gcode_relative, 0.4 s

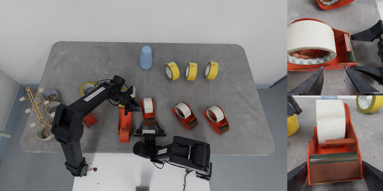R 240 -43 30, 96 -1 -28, 0 -100 2, 70. L 306 23 84, -20 -74 -64, -95 0 30, 26. Camera 0 1 907, 42 -1 -91, 1 -100 1

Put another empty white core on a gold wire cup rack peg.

T1 G91 G1 X0.0 Y0.0 Z0.0 A0.0 B0.0 C0.0 S54.2
T2 G91 G1 X-7.0 Y-10.9 Z-11.1 A0.2 B0.1 C5.2 S26.6
